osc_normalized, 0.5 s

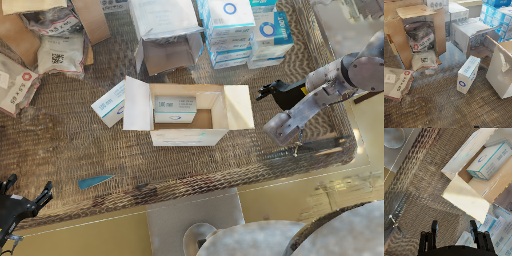R 345 -105 295, 8 25 -97, 80 56 21, 54. L 253 443 228, 76 -28 -58, -35 -94 0, 69. Camera 187 171 855, 23 -15 -96, -15 -98 12

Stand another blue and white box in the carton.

[0.059, -0.522, -0.506, -0.156, -0.060, 0.155, -0.57, 0.000, 0.000, 0.000, 0.000, 0.000, 0.000, -1.00]
